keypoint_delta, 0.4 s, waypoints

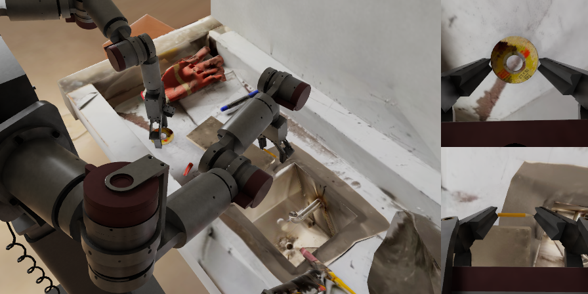R 159 950 788, 14 97 18, 74 1 -68, 66. L -193 958 865, 0 100 0, -10 0 -99, 77. Camera 957, 0 76 65, 100 0 0

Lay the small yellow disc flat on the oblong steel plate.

R501496500502499497494501503 L494498500513501508511499492
